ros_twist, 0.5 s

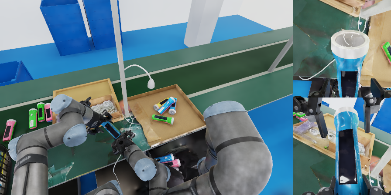R 350 151 199, 76 47 -45, 62 -72 31, 42. L 377 207 257, 25 -37 -89, 53 -72 45, 65. Camera -98 24 962, 70 -4 -72, -4 -100 1

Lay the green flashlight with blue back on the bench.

right_twist: {linear: {x: 0.000, y: 0.000, z: 0.000}, angular: {x: 0.00, y: 0.00, z: 0.00}}
right_gripper: {position: 0.002}
left_twist: {linear: {x: 0.013, y: -0.018, z: -0.043}, angular: {x: 0.01, y: 0.00, z: 0.00}}
left_gripper: {position: 0.026}
